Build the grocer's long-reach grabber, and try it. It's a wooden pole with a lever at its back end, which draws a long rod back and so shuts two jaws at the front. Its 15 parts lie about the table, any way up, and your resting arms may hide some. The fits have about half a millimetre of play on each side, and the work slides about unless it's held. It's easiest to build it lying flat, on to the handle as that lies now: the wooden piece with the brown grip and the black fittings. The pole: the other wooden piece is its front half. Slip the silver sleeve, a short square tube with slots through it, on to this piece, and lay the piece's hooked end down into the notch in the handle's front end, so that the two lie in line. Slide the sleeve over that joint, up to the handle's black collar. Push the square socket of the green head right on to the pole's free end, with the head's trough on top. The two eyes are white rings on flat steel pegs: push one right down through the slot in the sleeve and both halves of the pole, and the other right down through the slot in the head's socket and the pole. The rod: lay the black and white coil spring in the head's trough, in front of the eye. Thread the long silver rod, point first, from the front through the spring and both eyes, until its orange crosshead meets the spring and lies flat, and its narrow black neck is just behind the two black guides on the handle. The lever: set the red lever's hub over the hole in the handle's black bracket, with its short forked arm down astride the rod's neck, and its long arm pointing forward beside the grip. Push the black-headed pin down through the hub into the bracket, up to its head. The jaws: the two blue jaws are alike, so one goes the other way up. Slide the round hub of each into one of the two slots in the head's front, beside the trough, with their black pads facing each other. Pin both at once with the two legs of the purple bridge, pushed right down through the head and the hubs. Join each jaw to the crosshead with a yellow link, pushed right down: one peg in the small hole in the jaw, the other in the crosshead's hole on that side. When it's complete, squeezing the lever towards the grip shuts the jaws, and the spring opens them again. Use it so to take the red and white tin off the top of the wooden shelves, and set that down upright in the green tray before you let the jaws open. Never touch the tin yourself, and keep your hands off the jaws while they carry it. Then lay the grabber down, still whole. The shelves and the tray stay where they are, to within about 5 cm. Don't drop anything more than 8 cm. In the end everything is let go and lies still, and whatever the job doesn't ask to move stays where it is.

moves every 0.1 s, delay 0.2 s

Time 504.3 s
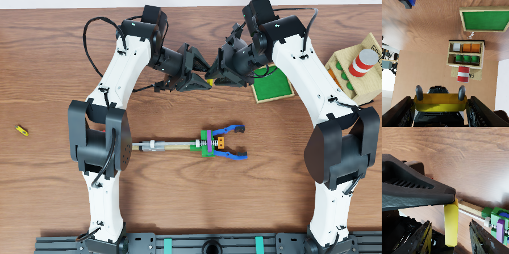C571 R507684343432573498573567486033 L508683344584553487508511599041

hold
hold
hold
hold
hold
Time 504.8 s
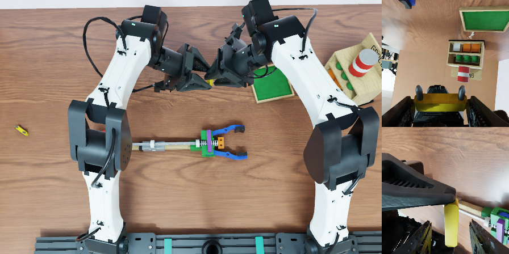C571 R506685343433574498573566486033 L508683344584553487508511599041

hold
R499499501501501500467
R499499501500501500467
R500499500500500500490
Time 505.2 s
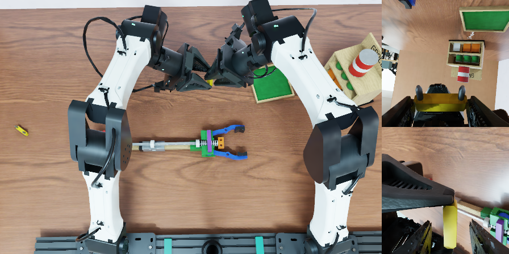C571 R506685343433574498573566486010 L508683344584553487508511599041

R500499500501500500491
R500499500501500500491
R500499500500500500491
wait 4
L500500500500500500520
L500499500500500500520
L500500500500500500517
hold
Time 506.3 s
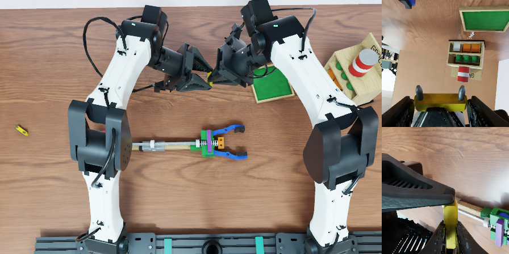C571 R506685343433574498574566486009 L508683344584553487508511599060

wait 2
L498502502
L496505504498500501500
L489501506
L483500508
L474501510501501500500
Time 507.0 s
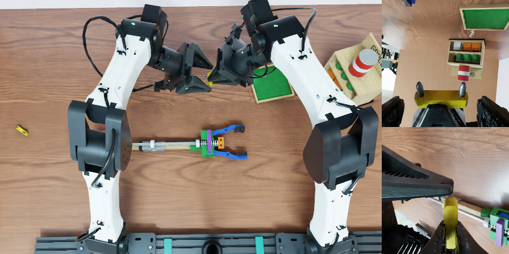C571 R506685343433574498574566486009 L508680343584553487509511599060

L466502512504503500500
R502503495500503496491 L472504509518511498500
R504506489500506491491 L480505507533519497500
R511516471498515477491 L488507501544526496500
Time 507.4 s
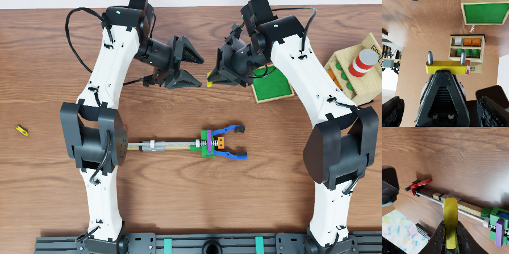C571 R506685343433574498574566485009 L500674345584552488511506599060

R519518455498522465491 L490504498550530496500
R525516448500528457491 L489502495553532497500
R531519451502532453491 L488499493556533497500
R533528465501529460491 L487499493557533498500
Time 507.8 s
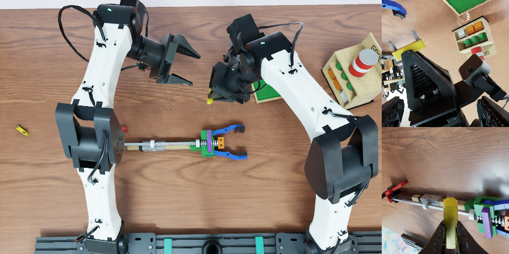C571 R507692330457590500587542473009 L498673344585552489535461585060

R533535478501524467491 L487500494558534498500
R528533492502517478491 L487510494557534499500
R523532498502511486491 L487519494557534500500
R516527499501507491491 L487537493557534501500
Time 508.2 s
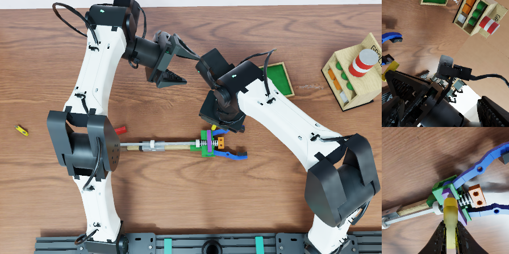C571 R513701319489599503588511454009 L496670343585552492551421534060

R513523496499504493491 L487549493556534502500
R511516496500503495491 L486558491555534502500
R509511497500502496491 L486562490554535503500
R509509497500502496491 L486562489554535503500
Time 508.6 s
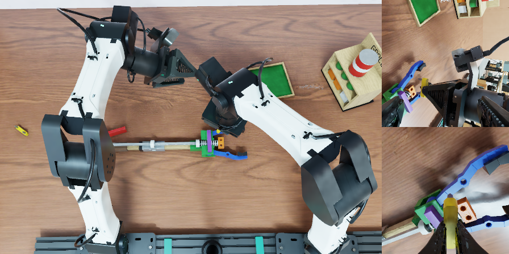C571 R514706319493600505586508450009 L494681342585553496549419467060

R508508497500501496491 L487560489555535504500
R508508497500501496491 L487559489555535504500
R508508497500501496491 L487558488554534504500
R508508497500501496491 L488550489544529504500
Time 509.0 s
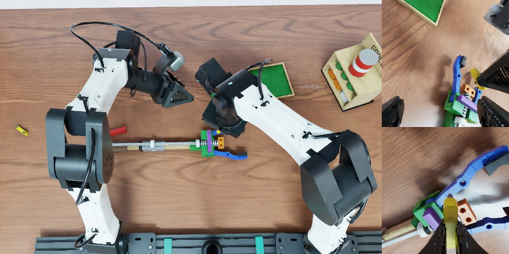C571 R515706319493600505586508450009 L492699341584554498528454415060

R508508497500501496491 L489543489534523505500
R507506498500501497491 L491533492520515504500
R504503499 L491527491508508504500
R502501500 L492523493501504503500
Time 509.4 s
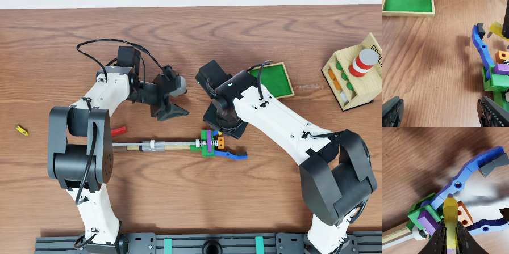C571 R516708318496600504586506450009 L491707340583555501504496400060

L492523493498501503500
L492523493496500503500
L492523493495499503500
L492523493495499502500
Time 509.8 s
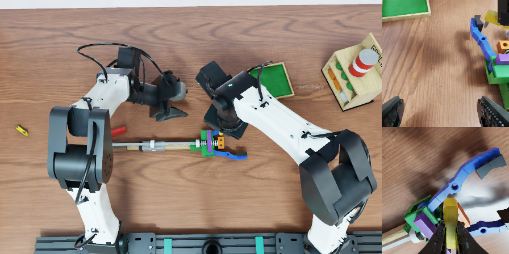C571 R516708318496600504586505450009 L491707340583556501500502400060

L492523493494499502500
L492522493494499502500
L493522493494499502500
L493522493494499502500
L493522493494499502500
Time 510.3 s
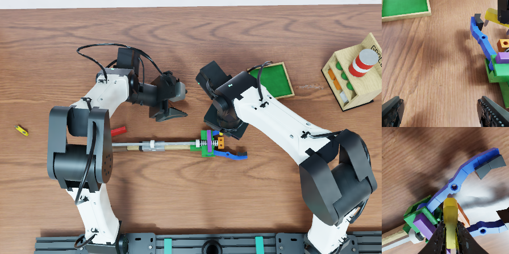C571 R517708318497600504586505449009 L491707340583556501500503400060

L493522493494499502500
L493522493494499502500
L493522493494499502500
L494520493495499502500
L496514495496499502500
L498506498
L499503500
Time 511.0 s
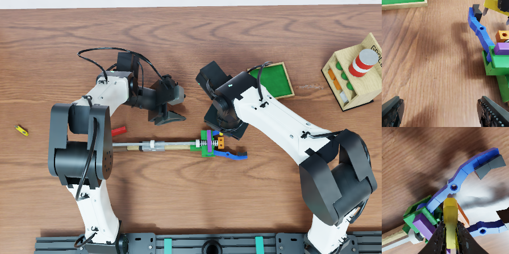C571 R517708318497600504586505449009 L489712338582557499500498400060

L499502500
L499502500
L500502500
L499502500
L499502500
L499502500
R500501499 L499502500
R500502499 L499502500
R500504498499499499491 L500502500
R500505498499498498491
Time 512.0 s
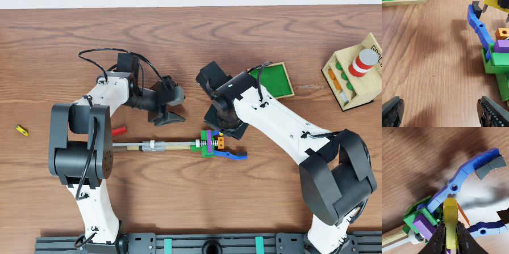C571 R517709318497600504586505449009 L489712338582557499501498400060

R500506498498497498491
R499508497497496498491
R499508497497496498491
R498506497498496499491
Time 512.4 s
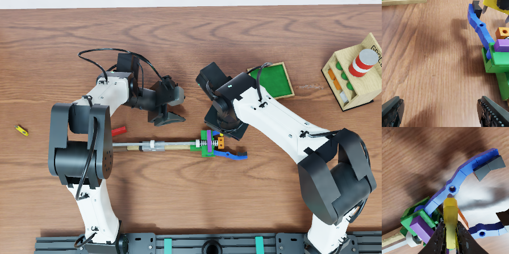C571 R517710318498600503586504449009 L489712338582557499501498400060

R498503498499496499491
R498501498499496500491
R498501498499497500491
R498501498499497500491
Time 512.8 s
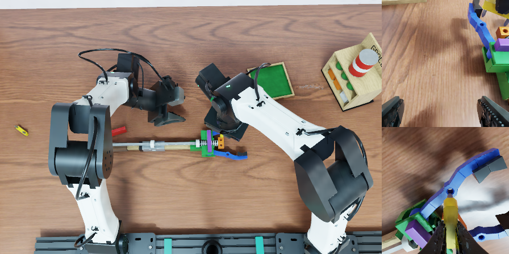C571 R517711318499600502587502450009 L489713338582557499501498400060

R498501498499497500491
R498501498499497500491
R498501498499497500491
R498501498499497500491
R498501498499497500491
R498501498
R498501498
